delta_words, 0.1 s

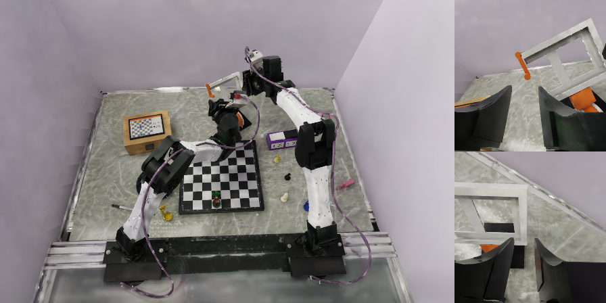R 100 777 789, -50 49 72, 82 0 57, 31. L -24 757 682, -26 -10 96, 88 39 28, 40. Camera 953, 2 86 52, 100 -2 0

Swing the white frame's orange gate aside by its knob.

R left 8 down 20 away 6 tipnear 2 close 1 L left 8 down 6 away 21 tipnear 2 cw 1 tipleft 2 open 1
